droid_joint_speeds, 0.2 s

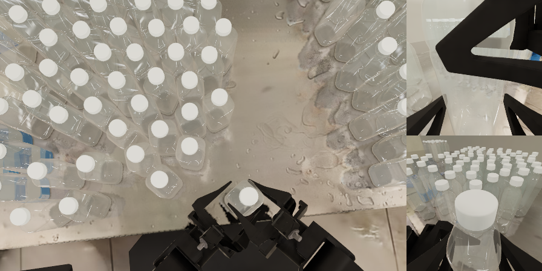R joints -6 40 60 -138 -18 -28 30, 270 -45 191, 71 66 -26, 68 -73 0, 48. L joints 21 -31 -90 118 24 38 -1, 264 -47 120, 64 -77 -8, -77 -64 1, 72. Camera 267 23 872, 16 -2 -99, -10 -99 0

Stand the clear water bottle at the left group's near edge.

[0.00, 0.00, 0.00, 0.00, 0.00, 0.00, 0.00, 0.63, 0.01, 0.01, 0.01, -0.01, 0.01, -0.01, 0.00, 0.30]
